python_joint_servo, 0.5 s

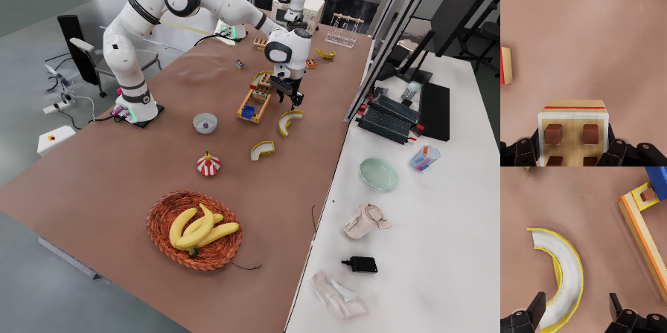R joints 45 46 -28 -80 25 122 123, 664 -207 111, 0 0 -100, -94 35 0, 75. L joints -69 8 49 -140 -9 144 41, 464 378 115, 0 -1 -100, -79 -62 0, 65. Camera 851 -1151 851, -20 55 -81, 90 43 7
right.servo_j([0.790, 0.801, -0.487, -1.400, 0.436, 2.124, 2.154])
right.gripper.move(0.075)
left.servo_j([-1.207, 0.137, 0.856, -2.440, -0.164, 2.520, 0.714])
left.gripper.move(0.065)

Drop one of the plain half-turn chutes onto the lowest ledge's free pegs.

right.gripper.move(0.074)
left.servo_j([-1.245, 0.170, 0.795, -2.365, -0.181, 2.471, 0.679])
left.gripper.move(0.025)
